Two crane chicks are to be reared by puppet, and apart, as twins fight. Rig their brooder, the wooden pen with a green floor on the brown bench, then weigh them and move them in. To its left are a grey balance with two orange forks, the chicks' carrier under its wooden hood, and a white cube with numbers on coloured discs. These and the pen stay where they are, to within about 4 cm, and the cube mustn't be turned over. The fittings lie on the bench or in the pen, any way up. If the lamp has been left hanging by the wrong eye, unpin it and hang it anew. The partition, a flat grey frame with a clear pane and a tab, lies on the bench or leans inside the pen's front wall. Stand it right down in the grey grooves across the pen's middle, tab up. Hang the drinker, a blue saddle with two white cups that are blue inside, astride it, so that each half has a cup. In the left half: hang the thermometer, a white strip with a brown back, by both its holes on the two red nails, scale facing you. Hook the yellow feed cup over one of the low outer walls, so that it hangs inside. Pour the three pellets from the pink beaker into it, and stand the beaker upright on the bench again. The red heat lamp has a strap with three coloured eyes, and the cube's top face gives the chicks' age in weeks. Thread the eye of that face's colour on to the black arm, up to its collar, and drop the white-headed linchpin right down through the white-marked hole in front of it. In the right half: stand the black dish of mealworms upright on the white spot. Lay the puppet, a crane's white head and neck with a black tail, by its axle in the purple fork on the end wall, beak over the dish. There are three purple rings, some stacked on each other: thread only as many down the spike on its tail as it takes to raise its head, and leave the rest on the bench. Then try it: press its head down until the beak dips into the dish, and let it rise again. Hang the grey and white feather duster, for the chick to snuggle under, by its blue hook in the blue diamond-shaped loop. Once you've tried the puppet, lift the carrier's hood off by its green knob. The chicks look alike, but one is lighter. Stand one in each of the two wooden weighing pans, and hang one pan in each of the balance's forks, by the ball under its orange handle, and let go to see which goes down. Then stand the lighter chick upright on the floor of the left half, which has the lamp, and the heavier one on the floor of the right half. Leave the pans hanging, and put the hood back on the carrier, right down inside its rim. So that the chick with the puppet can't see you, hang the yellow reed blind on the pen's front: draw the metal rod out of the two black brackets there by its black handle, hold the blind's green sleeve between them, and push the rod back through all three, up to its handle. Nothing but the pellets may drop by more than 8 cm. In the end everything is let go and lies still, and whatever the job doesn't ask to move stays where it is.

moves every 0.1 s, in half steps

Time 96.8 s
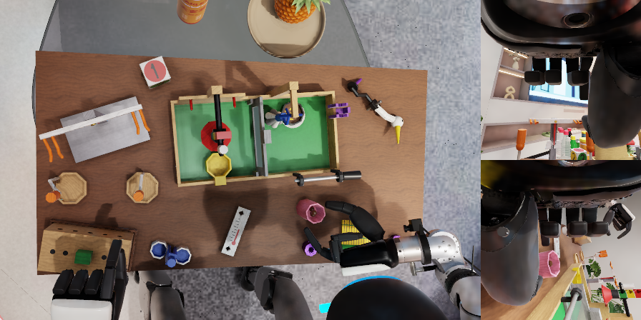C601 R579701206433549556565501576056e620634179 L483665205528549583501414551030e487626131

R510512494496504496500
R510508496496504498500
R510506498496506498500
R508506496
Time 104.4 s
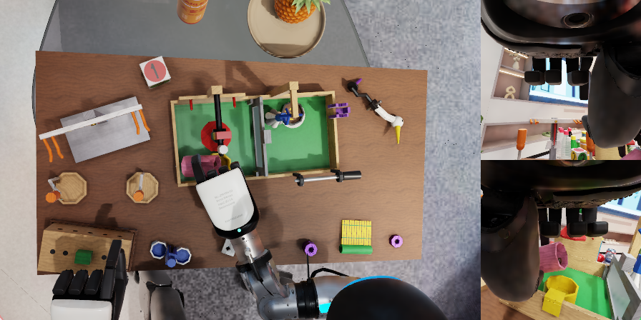C601 R517695234484580557532559426040e579660179 L483665205527549583500414551030e487626131

R480472503506498508490
R480472501506498508490
R480472501506498508490
R486476503506498506490
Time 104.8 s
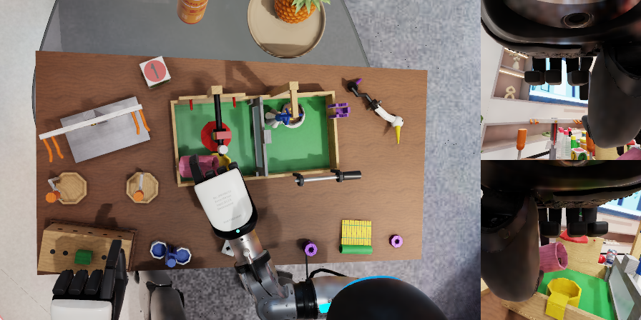C601 R516694234482580558531560427040e579660179 L483665205527549583500414551030e487626131

R490480502504498504490
R492486502
R496494500
hold
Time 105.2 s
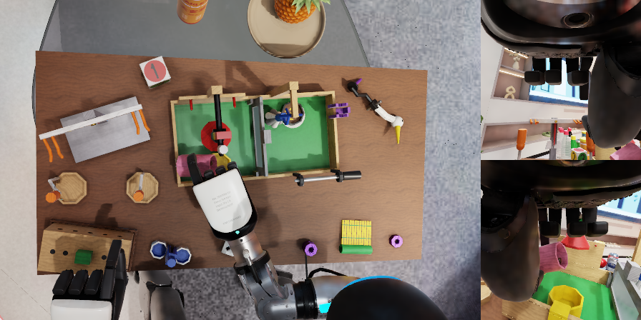C601 R515692235481578559531562428040e579660179 L483665205527549583500414551030e487626131

hold
R502502498501500510490
R502504496499500522490
R504508496497500528490
R504508500498502530490
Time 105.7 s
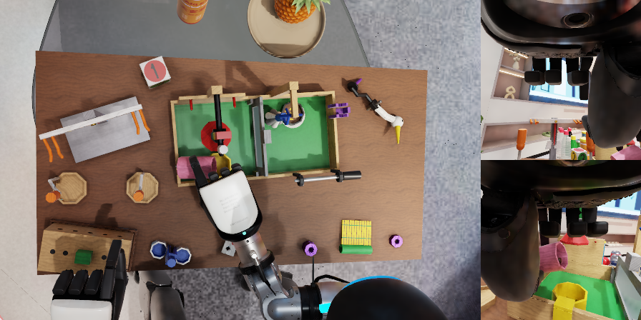C601 R515692234472575560523566428040e581661176 L483665205527549583500414551030e487626131

R504506500498502530490
R504506500498502530490
R506506498498500530490
R506506498498500532490
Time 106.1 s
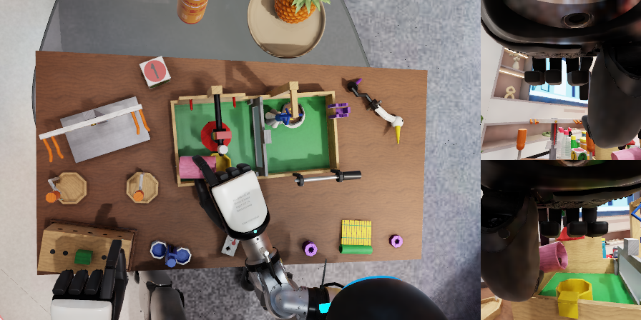C601 R516692234459569560510569428040e584661171 L483665205527549583500414551030e487626131

R510510498498500530490
R510510498496500530490
R510508498496500530490
R510506498496500530490
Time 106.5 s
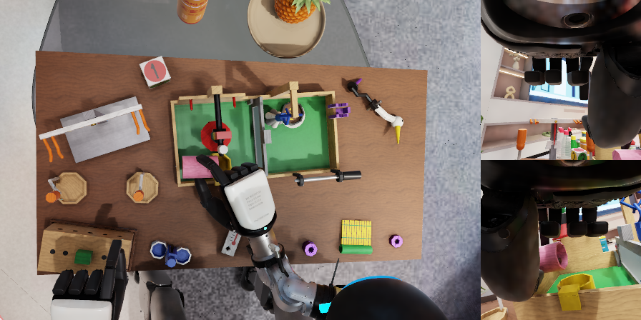C601 R517692234448560560497570428040e586661169 L483665205527549583500414551030e487626131

R512506497496500530490
R514506497496500532490
R514506495494500532490
R516506495494500532490
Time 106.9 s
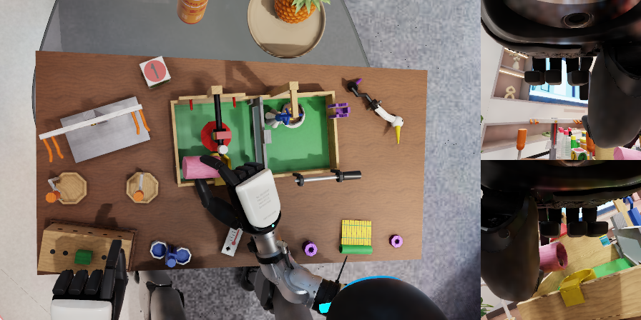C601 R518692234437550560485568428040e587661170 L483665205527549583500414551030e487626131

R518506499494502532490
R520504501496502532490
R516506501495502520490
R510506499495502510490
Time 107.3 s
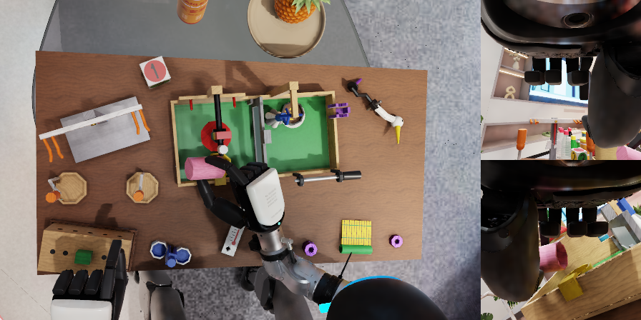C601 R520692233430540559476565428040e587661171 L483665205527549583500414551030e487626131

R508504502494504504490
R508504504496504504490
R508504502496504504490
R508506502496504502490
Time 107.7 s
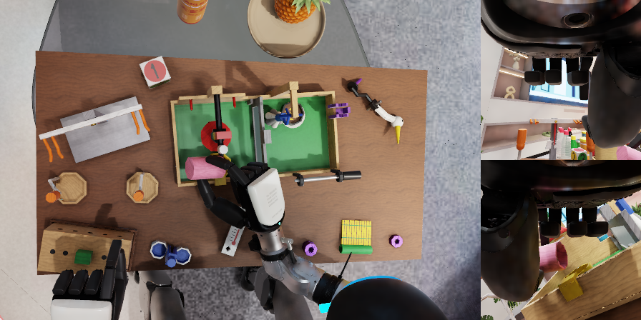C601 R520692233430540559475564428040e587661171 L483665205527549583500414551030e487626131

R506504502
R504504500
hold
hold
